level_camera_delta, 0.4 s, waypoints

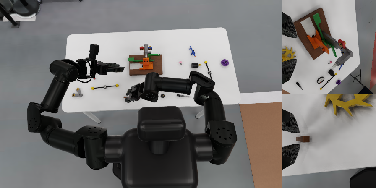R -106 1228 369, -44 89 12, -23 1 -97, 23. L -126 1042 497, 72 61 33, 67 -49 -56, 45. Camera 1250, -1 95 30, 100 1 0

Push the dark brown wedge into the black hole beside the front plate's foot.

R495509499500500500501 L500500500500500500499
